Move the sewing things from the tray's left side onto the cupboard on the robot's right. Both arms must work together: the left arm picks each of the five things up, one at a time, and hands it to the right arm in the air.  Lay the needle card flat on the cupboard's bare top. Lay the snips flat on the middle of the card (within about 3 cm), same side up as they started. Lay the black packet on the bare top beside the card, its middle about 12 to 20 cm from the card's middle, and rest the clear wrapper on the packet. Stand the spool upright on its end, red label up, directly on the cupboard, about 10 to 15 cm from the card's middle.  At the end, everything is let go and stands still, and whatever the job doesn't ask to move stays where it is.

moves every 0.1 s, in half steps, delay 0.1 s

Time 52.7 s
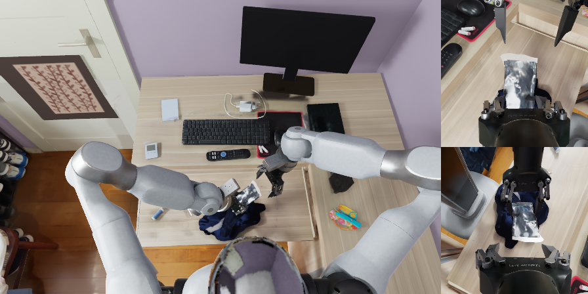C563 R533785347473595487453498588082e621670315 L518801342543587526551501414061e415677325

R495502505 L513498505
R499504506 L509500504
R499506506500498498500 L511498504
R499506506 L511498504
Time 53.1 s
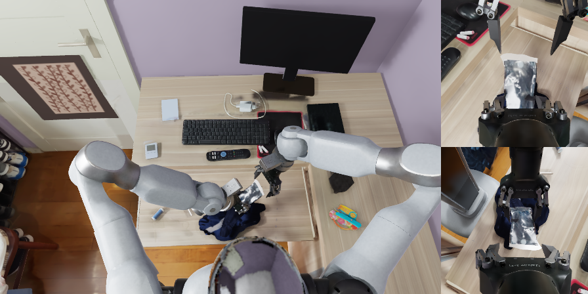C563 R532786347475596487451499587082e618670317 L521801343544586527551501414061e416678326

R499506504 L511498504502502498500
R499508504500498498500 L511498504e498512502
R499506504 L508500502e496510499
R501502504 L502500502
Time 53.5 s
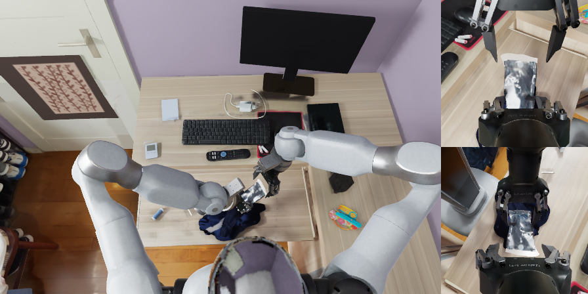C563 R531787347476596486449499586082e617671318 L523800343545585527550501413061e417679327

R503500505
R503500505
hold
hold
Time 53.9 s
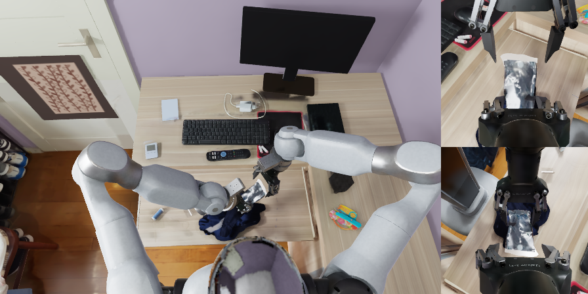C563 R531787348476596487449499586082e616671319 L523800343545585527550501414061e417680327

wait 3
R498510498
R495520497
R491528494
R491528494
R493526494
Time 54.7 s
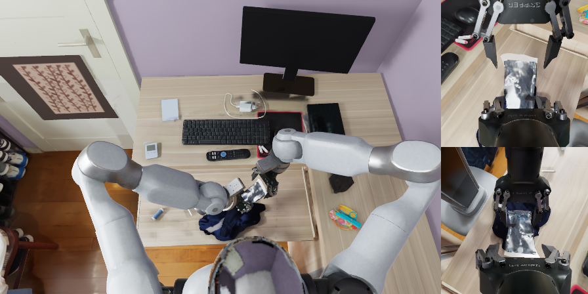C563 R530791347476596487449499586082e616673320 L523800343545585527550501414061e417680327

R497516497
R498514500
R498512500
R498514498
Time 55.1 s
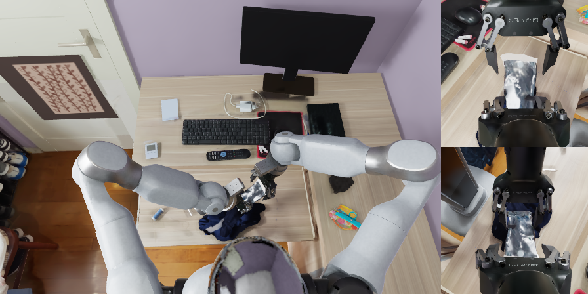C563 R529794347476596487449499586082e614674321 L523800343545585527550501414061e417680327

R497514497
R498508500
R498508500
R498510500
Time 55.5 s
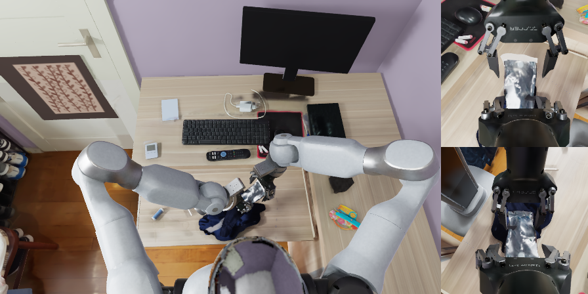C563 R529796346476596487449499586082e614676322 L523800343545585527550501414061e417680327

R498510498
R500506500500502500494
R500502502500502500494
R500500500500500500488
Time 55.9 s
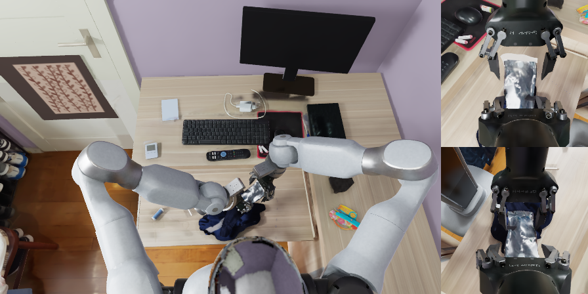C563 R528797346476596487449499586079e614676322 L523800343545585527550501414061e417680327

R500500500500500500488
R500500500500500500488
R500500500500500500488
R500500500500500500488
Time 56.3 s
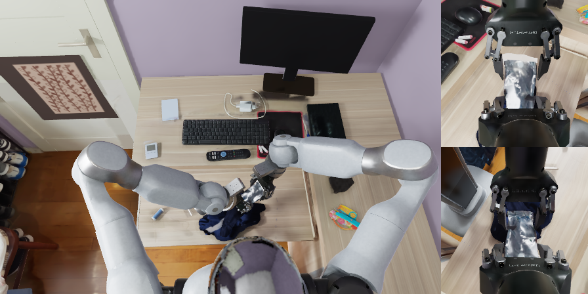C563 R528797346476596487450499586062e614676322 L523800343545585527550501414061e417680327

R500500500500500500488
R500500500500500500488
R500500500500500500494
R500500500500500500494
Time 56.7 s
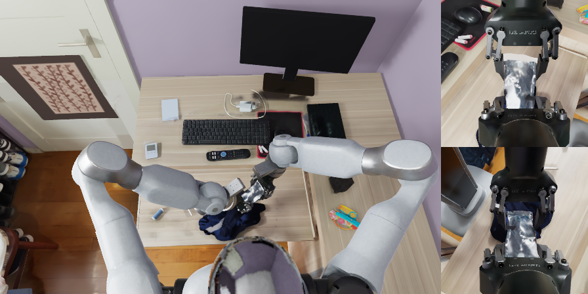C563 R528797346476596487450499586061e614676322 L523801343545585527550501414061e417680327

R500500500500500500494 L500500502500500500522
R500500500500500500504 L500500502500500500522
L500500500500500500516
hold
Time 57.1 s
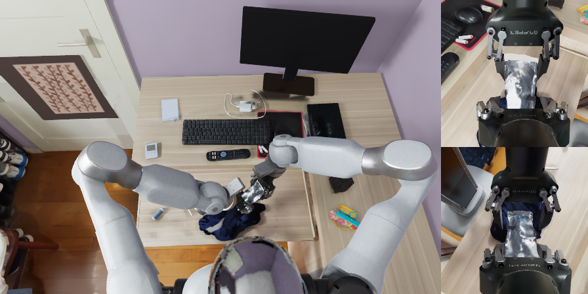C563 R528797346476596487450499586061e614676322 L523801344545585527550501414082e417680326

hold
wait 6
R509494504 L495490497
R517488508 L491482494
R533482507502504502500 L482474490498502500494
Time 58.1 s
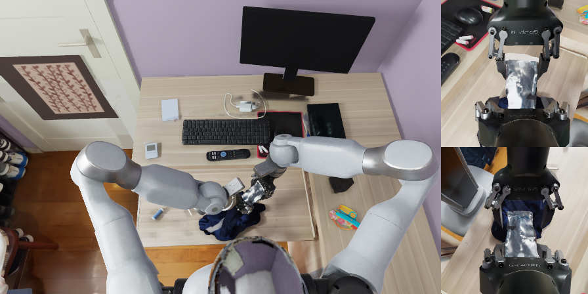C563 R529797346476596486449500586061e615676321 L523799343545585527550501414082e416678326

R544482503501508504500 L476470487498506502494
R553490481500514508500 L470482498499514504488
R553498464500516510500 L467498501499522506488e477482483
R555504454500518510500 L461510510498522508488e483484486
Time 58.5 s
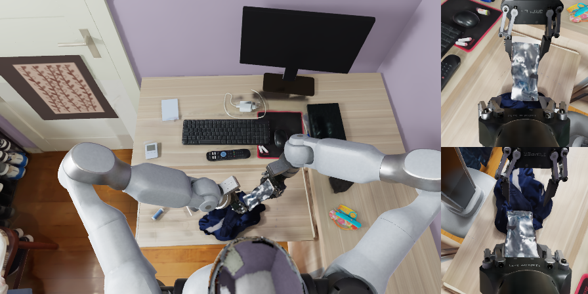C563 R540794345470595490458497590061e626676311 L517795341545587521540501409069e411673322

R552502456499518512500 L462510514498522508488
R552502456499518512500 L462510516498524508488
R552502458499518512500 L462512516496524507488
R550502458499518512500 L462512516496524507488
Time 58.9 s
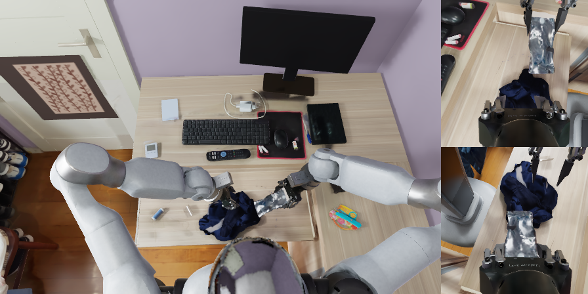C563 R551795336462592494470494595061e640680292 L510797342544589510522500403054e410669320

R550502458500520510500 L461512518498524508488
R550502458499520512500 L461510518498524508488
R548500457501518513500 L462510516498524508488
R550502459501520513500 L464510517498524508488
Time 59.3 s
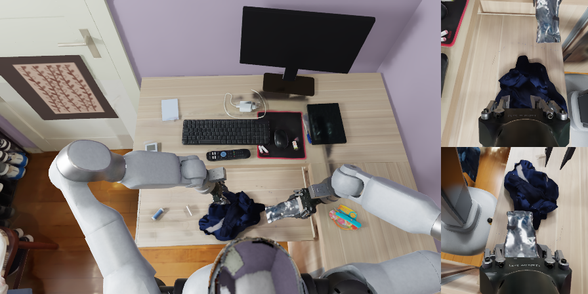C563 R561796329455589499482492598061e648685273 L503799344541591501505499400040e412666320

R548500459499520512500 L464512515498524508488
R550502459499520512500 L464512517499524506489
R549500463501520513500 L464512517498524508493
R551500464501520513500 L462512516498524508500
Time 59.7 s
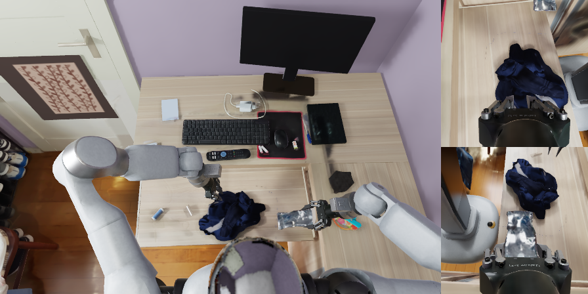C563 R573797319448585506498491600061e650698242 L495802345534593491484496401023e416664322

R552500466501520513500 L464510515499526506500
R554502467502520511500 L461512512498526508500
R557504465502520511500 L463512509498524508500
R559504464500520510500 L464514505498524508500e509510508
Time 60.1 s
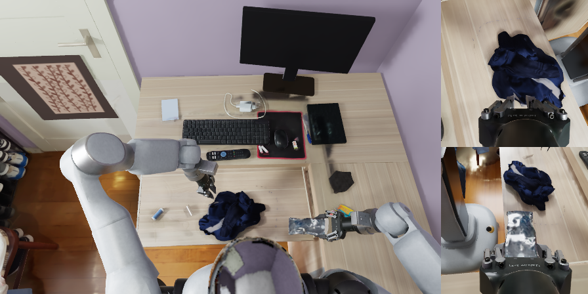C563 R583797312442580514511491599061e643706219 L488804347527595483465494406023e420664324

R561504464500522510500e454524419 L465516503498526508500e509514508
R559502465502522511500e453520424 L469514504497526505500
R559504465502522511500 L466514505496526507500
R561506464500520510500 L462516504498524508500
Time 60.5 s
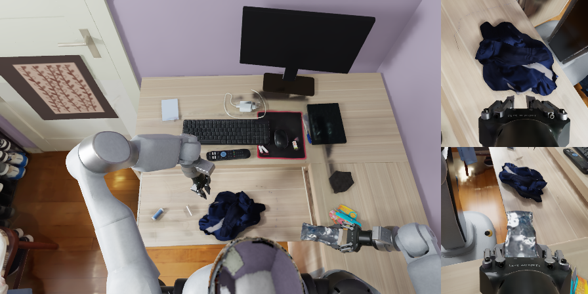C563 R593797305438576522524492597061e636709205 L482806346520595478450490414023e423665325

R561506462500520510500 L465514503498524508500
R561510462500520510500 L463514500496526507500
R559516464500522510500 L465514503496526507500e507518508
R559520464498522510500e486486479 L463516502496524507500e503522507
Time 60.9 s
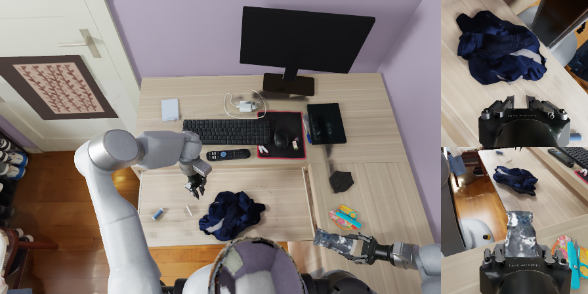C563 R606799297436570532539494592061e629710196 L473809347507596472433484427023e427666327

R557520461498520510500e493480486 L469514502497524505500
R536516473499512504500 L481508502499514504500
R531516478499510504500 L484508501499512504500
R531512480501510506500 L477510501499516506500
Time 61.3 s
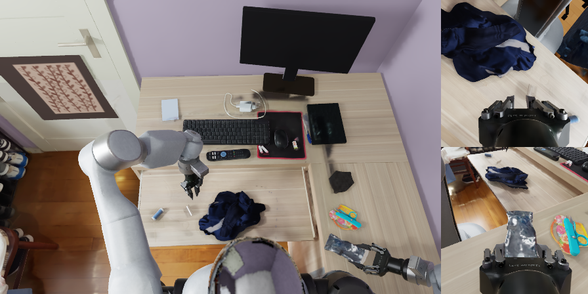C563 R613802291436567537547496588061e627708194 L469811347502596471425482436023e428669328

R534514477499512506500e502490498 L480510500497516505500e495520503
R519510486499508504500e505484503 L488508499498510502500e487520501
R515514489 L494510499498508500500
R512516492 L494512499500510502500
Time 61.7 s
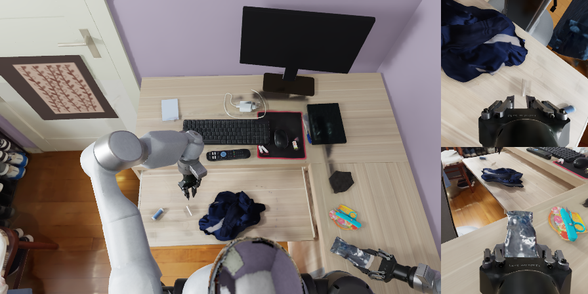C563 R618804288436565541553498585061e627707193 L465812347496595470420479445023e428671329

R511514494500504502500 L495512497499510504500
R509512496 L495510497499508504500
R507510495 L494510499500508502500e491518502
R505506497 L494508499e486520499
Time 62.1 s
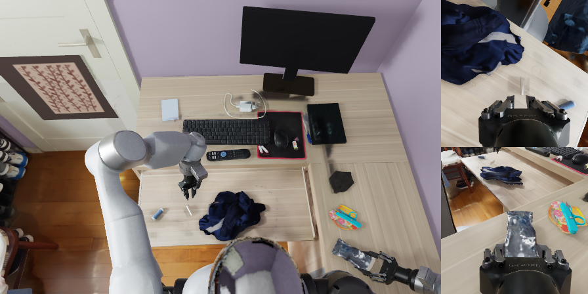C563 R620807287436564542554499584061e628708194 L464814346492595470417477450023e430672330

R504508499 L501508496498504500500
R504510501 L500508498500506502500
R504512499 L499512496500508502500
R502508500 L499508496
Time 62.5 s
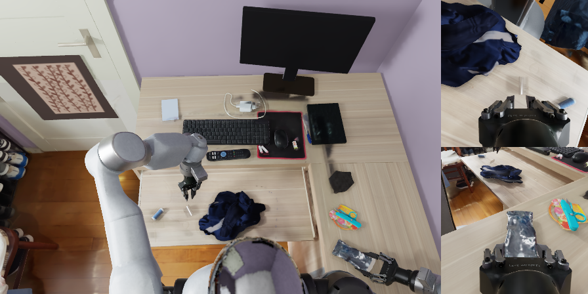C563 R621809286436564542554499584061e628709195 L463815346489595470415476454023e428675330

L501504496e492514500
Le490512500
L502504498
L500502498
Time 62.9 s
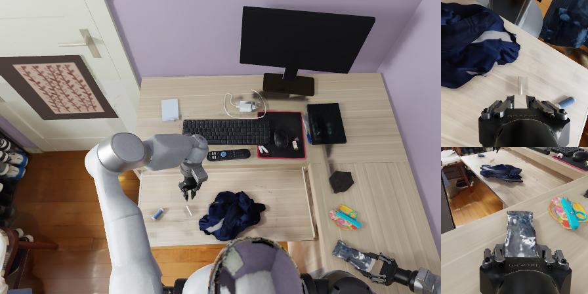C563 R621809286436564542554499584061e628709195 L463816346489595470414476455023e428676330

hold
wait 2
R500500500500500500522 L500506498
R500500500500500500522 L499512496
R500500500500500500516 L499520494
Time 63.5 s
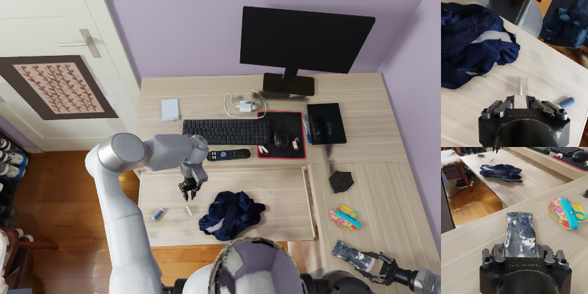C563 R621809286436564542554499584078e628709195 L463817345489595470414475455023e428677330

R500500500500500500505 L498526491
R502494498 L498530489e489532502
R502488498 L498530489e487534501
R505468497 L498530489
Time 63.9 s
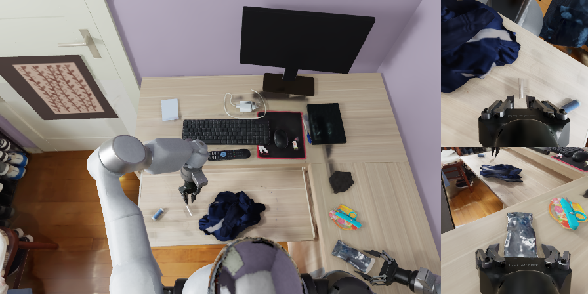C563 R621808286436564542554499584082e628708194 L462823343489595470414475455023e427681331

R503454497 L498532491
R505458497 L497524493
R502468498e505466497 L497516495
R500482498e506472501 L500506502500500500494
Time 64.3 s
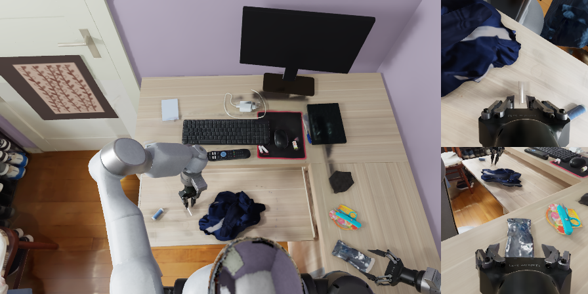C563 R622801286436564542554499584082e627705193 L462827341489595470414475455023e426685331

R498494498 L500502502500500500494e494510499
L502500502500500500488e494508499
R498496502 L502500500500498500490
R498496502 L500500502500498500492
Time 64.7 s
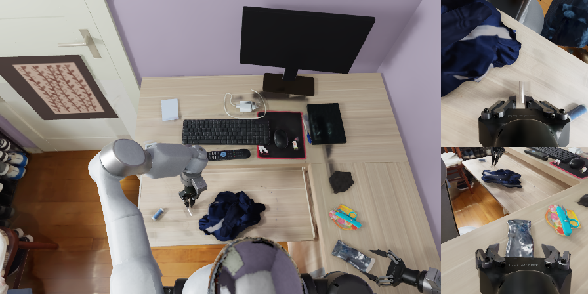C563 R622800285436564542554499584082e628702193 L462828341489595470414475455010e426686331

L500500500500500500494
L500500500500500500495
hold
hold
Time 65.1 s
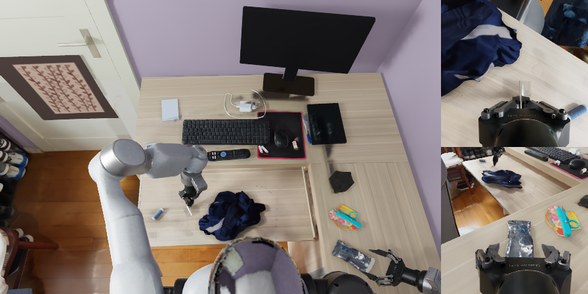C563 R622800285436564542554499584082e628702193 L462828341489595470414475454004e426686331

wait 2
R491498506500498498494 L500492500500500500504
R481498512500494498494 L500482500
R464494525499488496488 L502464502
R452492533499484494488 L506452501500498500500
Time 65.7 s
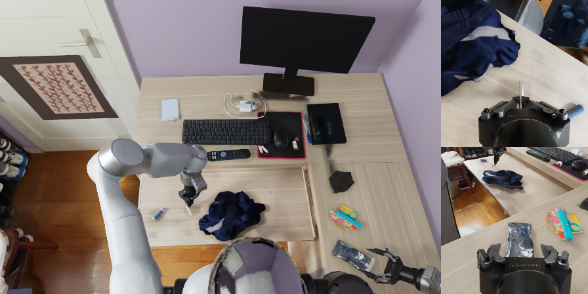C563 R619800288436566539551499586075e629702194 L462824341489595469415475454003e424684330

R441486538501480494488 L516458503501488496500
R441488536501480494488e523490527 L526468503503482495500e472490488
R443488539502480492488 L530478502503476495500
R441488536500480492488 L541480501502474490500
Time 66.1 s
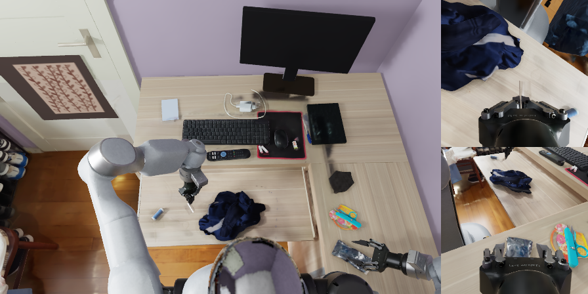C563 R608798295435569531539496592058e633701199 L466818342495595470420478444003e420681328

R441486538499480494488 L540482504504472491500
R441488538501482494488 L539482508504472493500
R443488539502482492488 L540482504504472493500
R441488536500480492488 L540482506504472491500
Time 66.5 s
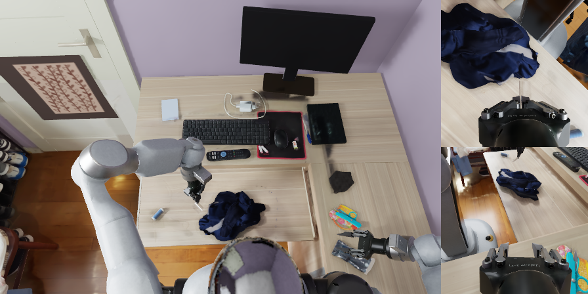C563 R596795303435573522527495596042e639700207 L474814343507596472433484428003e416680326

R441488538501480494488 L540480504504472491500
R443488539501480494488 L540482504504472493500
R443490535500480492489 L540482504504472493500e470512485
R441488536500480492493 L540482504504472491500e467516483
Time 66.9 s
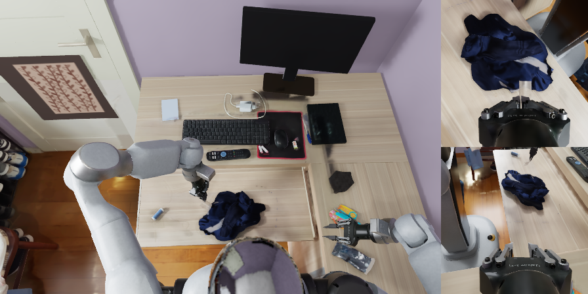C563 R585793311437576514514494599026e645699220 L482811344517596478449489415004e411681324

R441490536501480494500 L543482501502472490500
R441490535501480494500 L541484499502472492500
R443492535499482494500 L541486499504472493500
R443494537500482492500 L540488496504472493500
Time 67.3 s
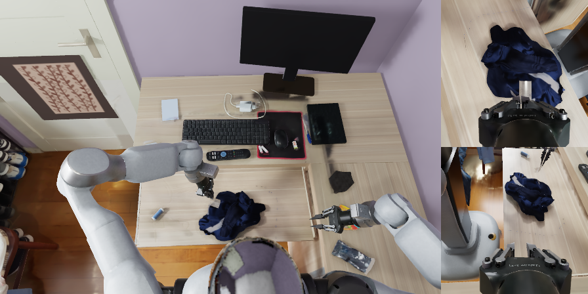C563 R574791318439579506501493600023e650696238 L490807345527595485468494405004e406683321

R445496537500480492500 L542490495502474490500
R445494535499480494500 L542492493502474490500
R449496538500482492500 L542492493504472493500
R450498541500482492500 L542490493504472493500
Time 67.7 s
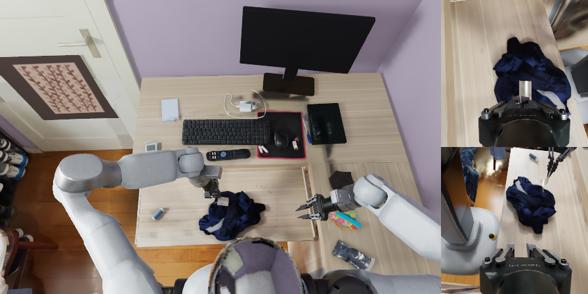C563 R562790326443582498488494599023e650691260 L498806345535593494489498401004e402687318

R448496542502480492500 L543490491502474490500
R450496542502482490500 L542492493502474490500e500504500
R450496541500482492500 L542492493502472492500e507498506
R450496542500482492500 L540492494503474495500
